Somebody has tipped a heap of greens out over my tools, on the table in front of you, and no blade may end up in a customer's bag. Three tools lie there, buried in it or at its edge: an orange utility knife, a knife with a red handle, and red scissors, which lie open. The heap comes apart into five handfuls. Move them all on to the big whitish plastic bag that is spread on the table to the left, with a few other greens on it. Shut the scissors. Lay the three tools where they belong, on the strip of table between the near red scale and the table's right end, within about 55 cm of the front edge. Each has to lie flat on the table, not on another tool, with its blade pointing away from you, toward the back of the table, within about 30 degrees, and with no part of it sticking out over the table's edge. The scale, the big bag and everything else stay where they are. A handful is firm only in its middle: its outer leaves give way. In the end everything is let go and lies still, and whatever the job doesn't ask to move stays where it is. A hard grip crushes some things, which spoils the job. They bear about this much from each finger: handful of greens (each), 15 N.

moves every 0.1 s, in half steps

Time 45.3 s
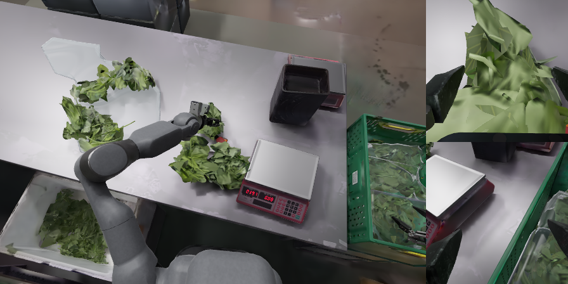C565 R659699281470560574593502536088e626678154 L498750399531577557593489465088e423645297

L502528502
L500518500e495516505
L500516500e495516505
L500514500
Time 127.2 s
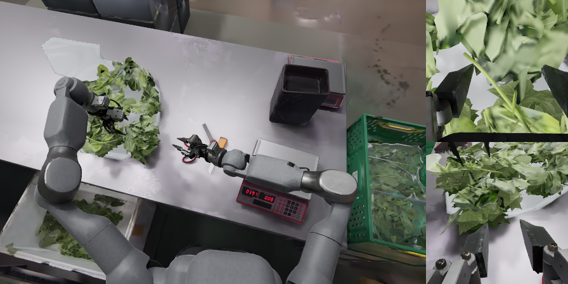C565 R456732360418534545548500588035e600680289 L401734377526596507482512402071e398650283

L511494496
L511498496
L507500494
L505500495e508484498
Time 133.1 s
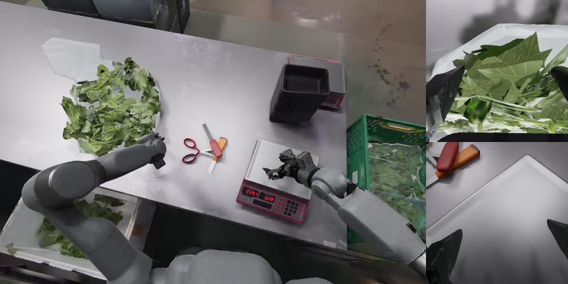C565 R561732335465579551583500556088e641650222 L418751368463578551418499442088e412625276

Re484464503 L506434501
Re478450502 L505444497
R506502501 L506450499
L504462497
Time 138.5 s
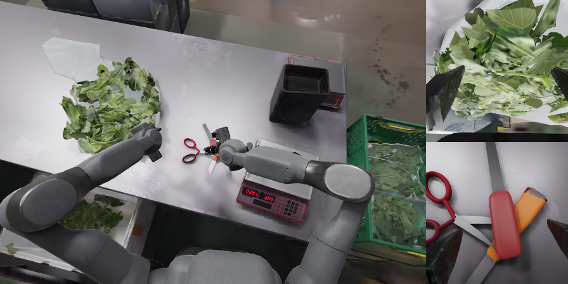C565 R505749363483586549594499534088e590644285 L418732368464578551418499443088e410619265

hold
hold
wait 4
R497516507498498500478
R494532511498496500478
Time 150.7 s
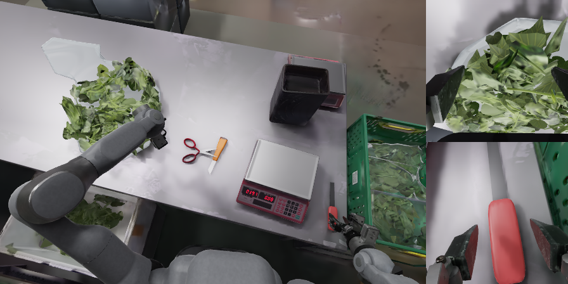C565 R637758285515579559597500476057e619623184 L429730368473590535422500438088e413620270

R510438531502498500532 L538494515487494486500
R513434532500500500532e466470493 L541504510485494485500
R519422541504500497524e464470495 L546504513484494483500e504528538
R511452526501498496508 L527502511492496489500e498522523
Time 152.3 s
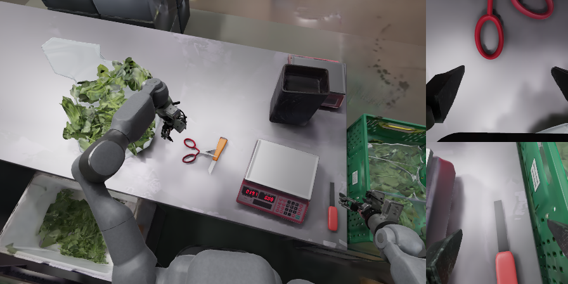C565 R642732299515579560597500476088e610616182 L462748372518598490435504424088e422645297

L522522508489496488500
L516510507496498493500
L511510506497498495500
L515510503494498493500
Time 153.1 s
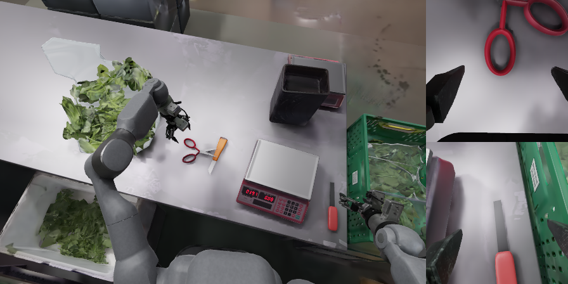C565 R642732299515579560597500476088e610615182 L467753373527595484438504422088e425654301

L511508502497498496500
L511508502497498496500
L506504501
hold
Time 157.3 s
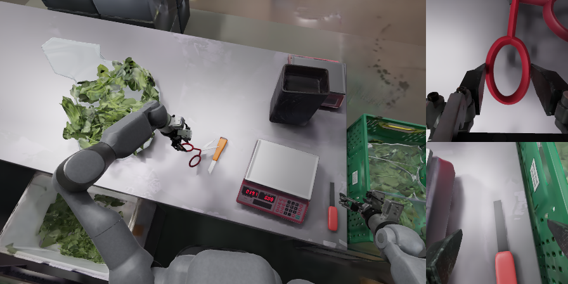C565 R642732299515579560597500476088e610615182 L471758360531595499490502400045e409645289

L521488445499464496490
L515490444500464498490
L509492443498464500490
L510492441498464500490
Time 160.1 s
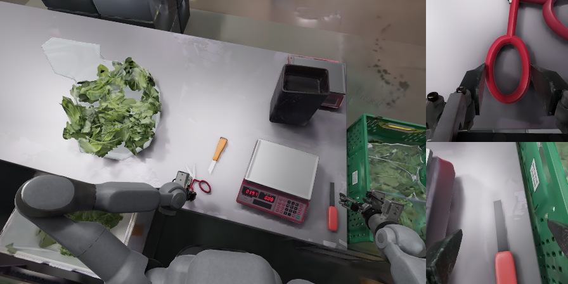C565 R642732299515579560597500476088e610615182 L472769308507596526596501472045e399637274

L508506509
L505504505500500498522
L502502502500500500522e495510503
L500502500498498500520
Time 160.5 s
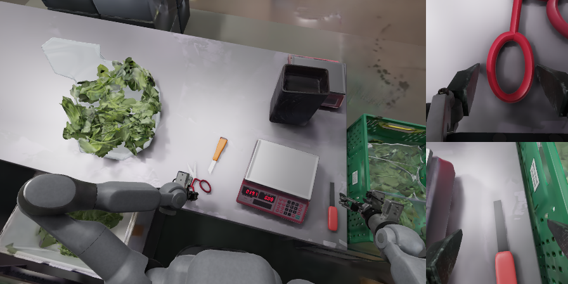C565 R642732299515579560597500476088e610615182 L472770309507596526596501472062e398638275

L505496505500500498507
L507494507
L503496505
L503496504
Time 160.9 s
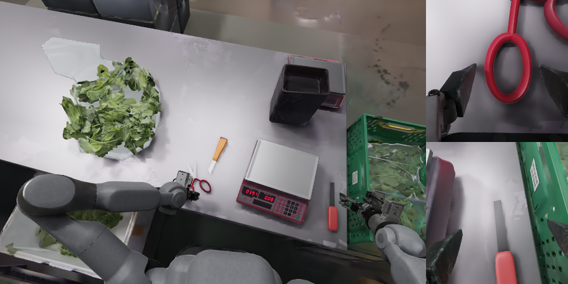C565 R642732299515579560597500476088e610615182 L472770309508596526596500472066e398639275

hold
hold
hold
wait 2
L499478496502500500522
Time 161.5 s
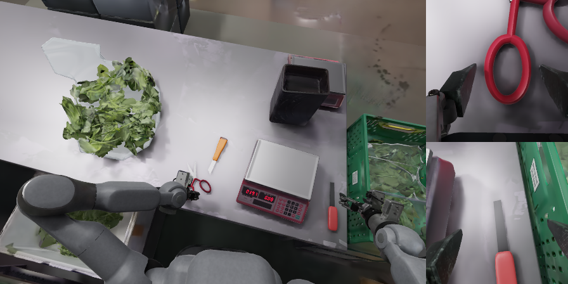C565 R642732299515579560597500476088e610615182 L472769309508596527596500472068e397639274

L499456494504502499522
L505434495508504498517
L505422497508504498506e458502443
L523446524507506496500e478512482
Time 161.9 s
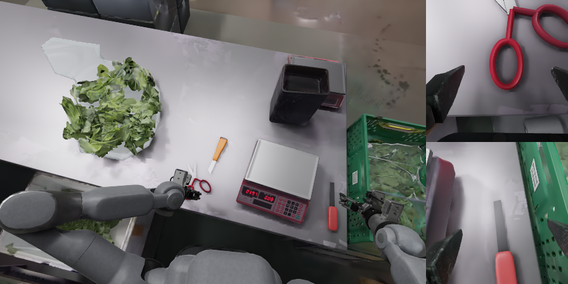C565 R642732299515579560597500476088e610615182 L473757309509595530595500470088e393637266

L541474551509506496500
L538490558508504498500
L539494560505502497500
L539498563505502497500e523520544
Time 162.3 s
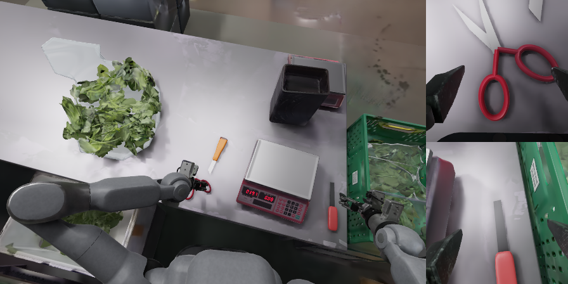C565 R642732299515579560597500476088e610615182 L480754321512593535595500467088e397637272

L540500565506502499500e522528549
L528502539
L529502541504504497500
L535502552505504497500
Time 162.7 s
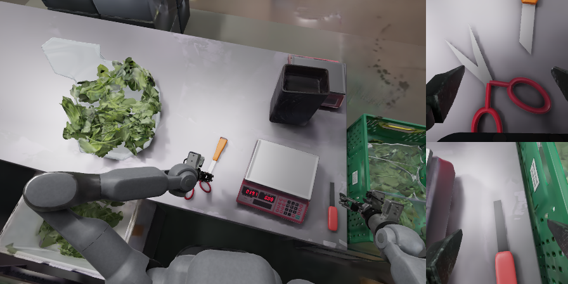C565 R642732299515579560597500476088e610615182 L487754331514592537594500466088e400640279

L539502563506502499500
L527500542e514526530
L527500542504502497500e508534529
L537504550504504497500
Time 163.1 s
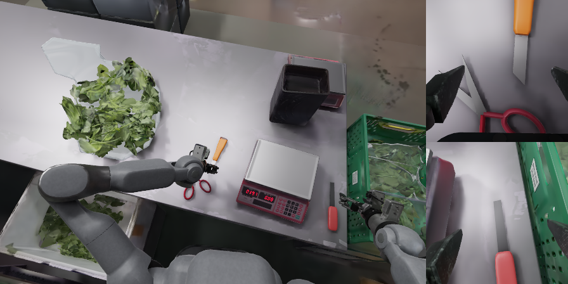C565 R642732299515579560597500476088e610615182 L493754340515590540593500464088e404644285

L544502565505504497500
L529500541e517522525
L522502538502500500500e511528522
L526502540504502499500
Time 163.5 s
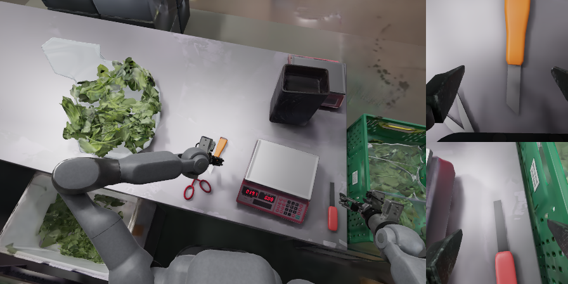C565 R642732299515579560597500476088e610615182 L499754350516589542593500463088e409647290

L529500543
L523502532502502498500
L519502525e509518514
L514504520502502500500e507518513
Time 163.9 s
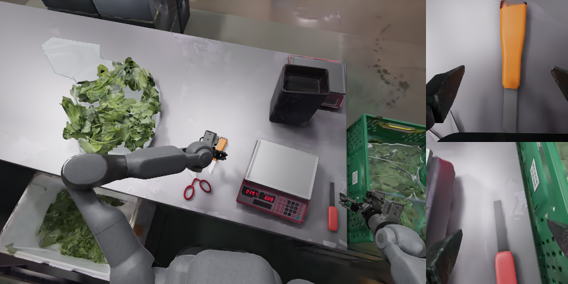C565 R642732299515579560597500476088e610615182 L503754356518588544592500462088e412649293

L513502516
L513502514
L513502512
L513502512502502500500
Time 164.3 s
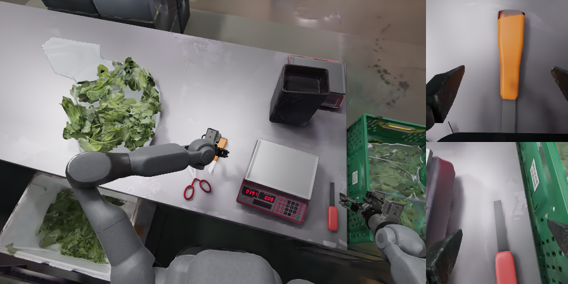C565 R642732299515579560597500476088e610615182 L505754359518588544592501461088e414650295

L510502510
L510502508
L507502505
L504502501e498510502
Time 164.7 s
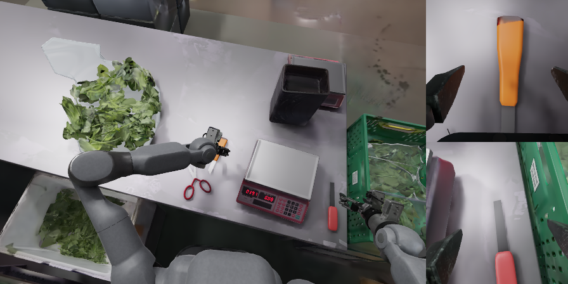C565 R642732299515579560597500476088e610615182 L506753361518587545592501461088e415650295

L504504497e496510501
hold
hold
hold
hold
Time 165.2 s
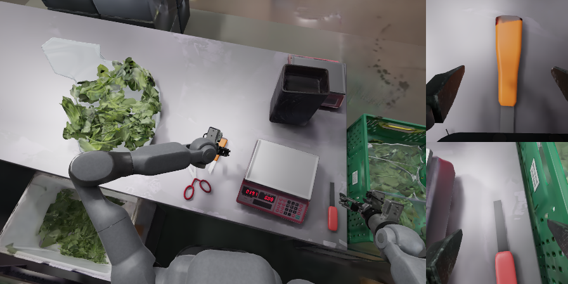C565 R642732299515579560597500476088e610615182 L506754361518588545592501461088e415652296

L505518503500500498478
L507534507500502498478
L508546509500502500483
L504544507500502502495
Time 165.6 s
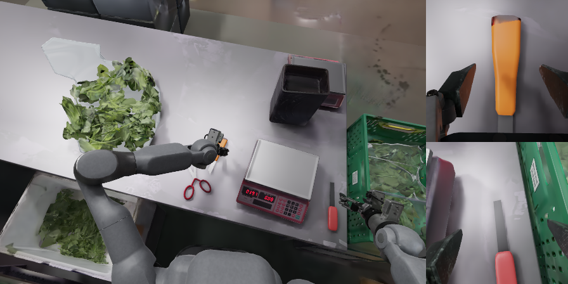C565 R642732299515579560597500476088e610615182 L508759362520587545591500460067e416655298

L503536504
L501530504
L501526506
L497526505
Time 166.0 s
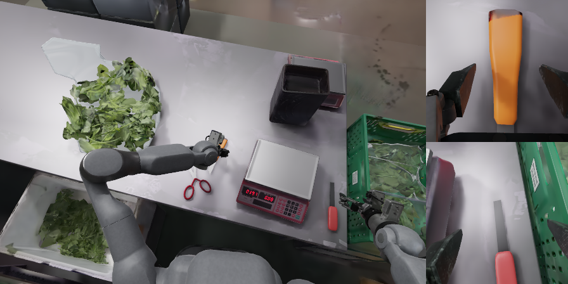C565 R642732299515579560597500476088e610615182 L509764363520587545591500459067e418657300

L496518503e499516504
L498516500e499516504
L500514502
L501514506
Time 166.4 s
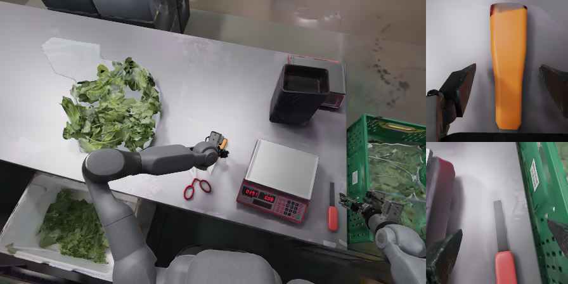C565 R642732299515579560597500476088e610615182 L508767364519587545591501459067e418660300

L503514505
L502512502
L500506500498500500460
L500504500498500500460
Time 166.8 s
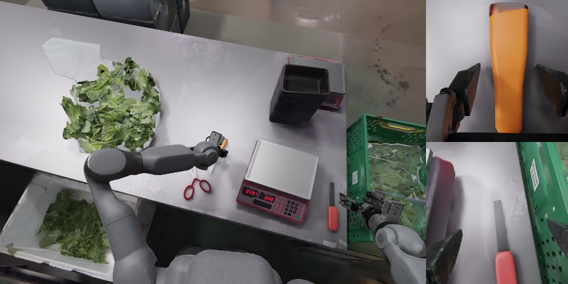C565 R642732299515579560597500476088e610615182 L509768364519587545591500459048e419661301

L500502500500500500460
L500502498500500500462
L500502498500500500467
L500504498500500500467
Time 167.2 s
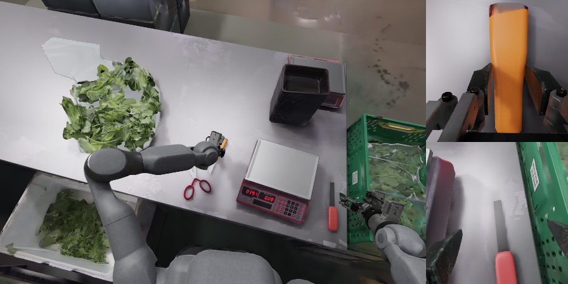C565 R642732299515579560597500476088e610615182 L509768365520587545591500460034e418660301

L500502498500500500467
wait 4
L498484498
L498464498
L501462504500516500490
L506470507502530500490
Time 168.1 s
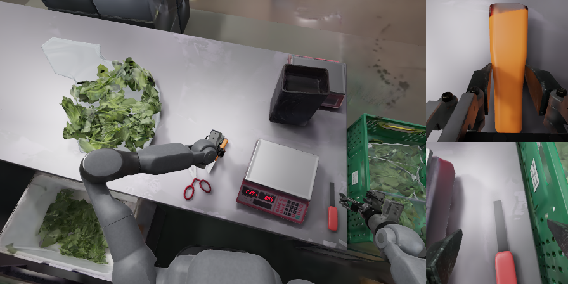C565 R642732299515579560597500476088e610615182 L509764363523588542588500452034e417658299

L502480508502536500490
L497486507500536500490
L493486507500536500490
L494484509502536500490
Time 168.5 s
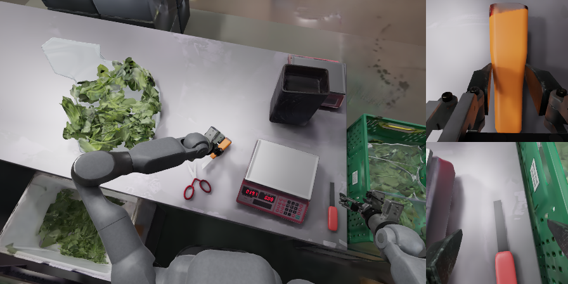C565 R642732299515579560597500476088e610615182 L510762363534588534570500429034e413657297

L494486509500536500490e504464489
L496486509500536500490e517456493
L493482516502536502490
L495482513502536500490
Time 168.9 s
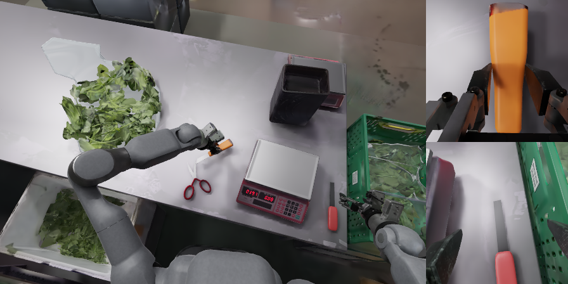C565 R642732299515579560597500476088e610615182 L510760362542588522547500412034e414651295

L497482513502536500490
L497482513502536500490e527474503
L497482513502538500490e532476506
L493486516502538502490
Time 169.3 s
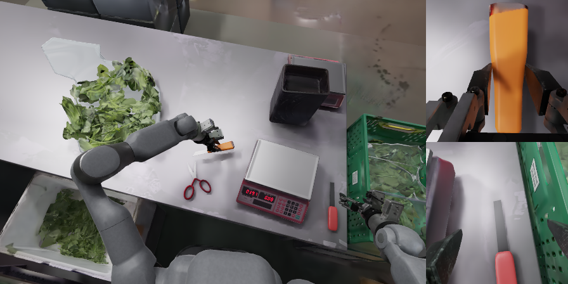C565 R642732299515579560597500476088e610615182 L511758362547588509520499402034e419648296

L493488516502536500490
L497490515502536500490
L495492513502536500490
L497492515502536500490
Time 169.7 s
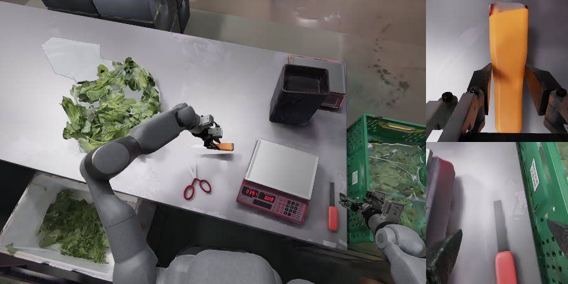C565 R642732299515579560597500476088e610615182 L510756362548587496492500400034e424650300

L495494515502536500490
L495496515502538500490e527534523
L493508516502532500490e523542524
L502516518502526498490
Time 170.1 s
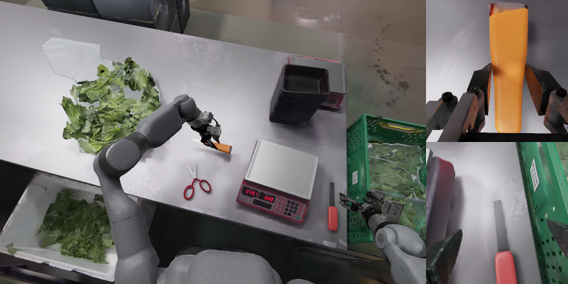C565 R642732299515579560597500476088e610615182 L508758362545588483466499406034e429656304

L504524511502514498490
L506526511
L504524507
L503516505
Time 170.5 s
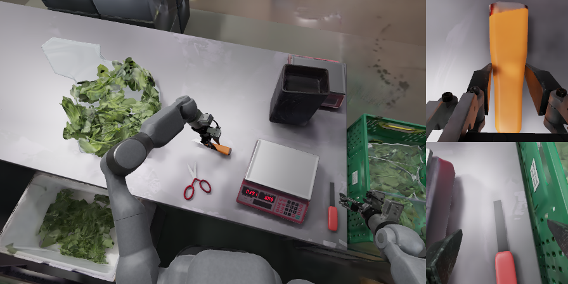C565 R642732299515579560597500476088e610615182 L509764363545588482463500407034e432660306

L505512505
L503512505
L503512505
L501512506
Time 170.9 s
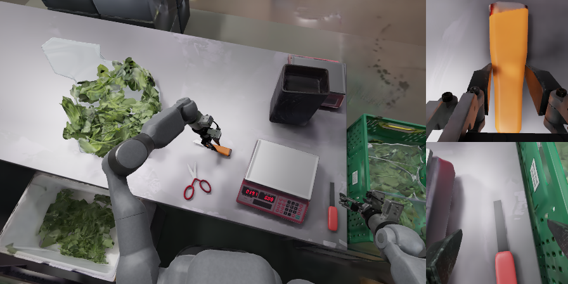C565 R642732299515579560597500476088e610615182 L509767363545587482463500407034e432662306

L501512506e496518503
L501512506e495518503
L507500505500498498522
L505498503500500498522
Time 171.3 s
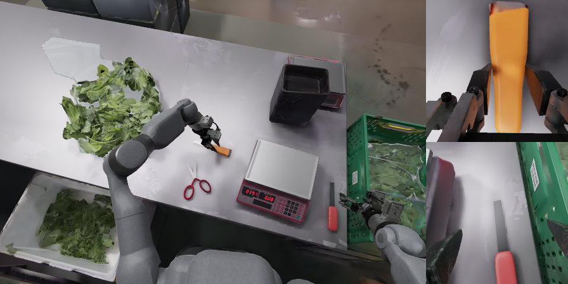C565 R642732299515579560597500476088e610615182 L509769363545588482463500407041e432664306

L503498504500500500520
L505496505502500500508
L505494505
L505494505
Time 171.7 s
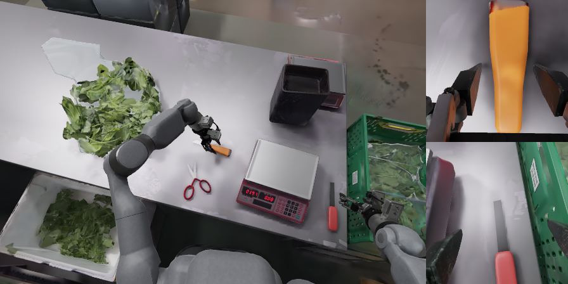C565 R642732299515579560597500476088e610615182 L509769364544588482463500407055e432664307

L505494503
L502496502
hold
hold
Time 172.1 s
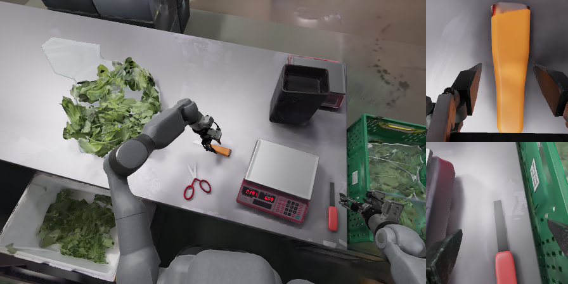C565 R642732299515579560597500476088e610616182 L509768364545588482463500407055e431663306

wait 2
R482500512500494500500 L495478503500496498500
R464500522500490500500 L487456505500490498500
R441500532498484502500 L468444504500488500533
R432502536498482502500 L457448500500488500533
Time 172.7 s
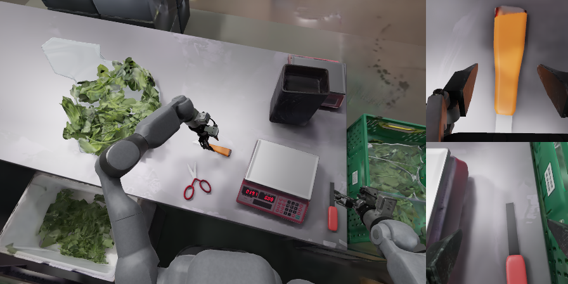C565 R635732304511579560599500483088e611616184 L505760365546587486469501405071e426659304

R436500537498482500500 L456458497500488500525
R438502535498482500500 L446466495498488500508
R436502537498482500500 L437470492498488500500e441490469
R432502538498480500500 L429470494498486500500e434494464
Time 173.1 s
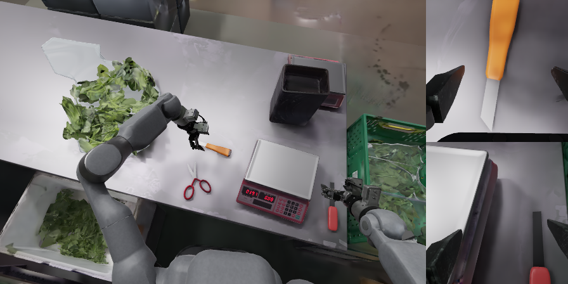C565 R622731311503580560600499496088e615617189 L493753365547588490478500402088e416655298

R452502526498486500500 L460478494500492500500
R454502526498488500500e508498531 L464474493500492500500
R445502532498486500500e510498539 L449470492500490500500
R434502538498482500500 L430466496500486500500
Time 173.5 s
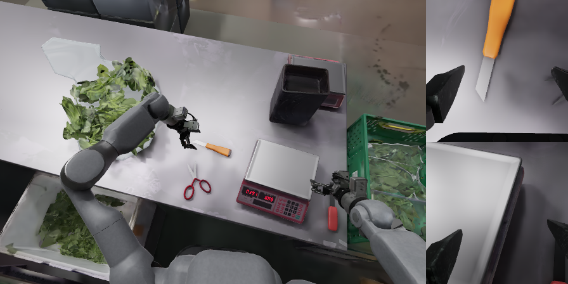C565 R612731317497581559600499506088e617617195 L484747364548587494485501401088e408653292

R456502525498486500500 L454482493498490500500
R456502525498486500500 L456484493498492500500e464502475
R445500532498484500500 L443478491498490500500e456504466
R432500536498482500500 L432464497500486500500
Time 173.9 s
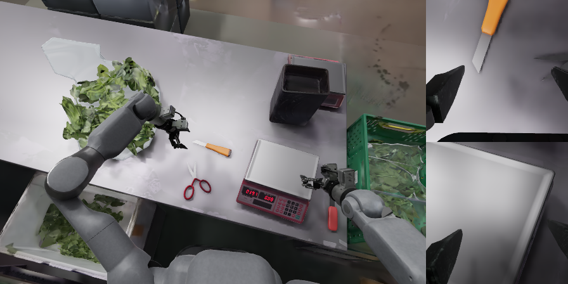C565 R602731323491581558599499516088e619618202 L472742364548588497493500400088e400653286

R454502524500488500500 L461474498500492500500
R456502523500488500500 L460478494500492500500
R445502530498484500500e495492548 L443478491498488500500
R434500536498482500500e490488559 L427470494500484500500
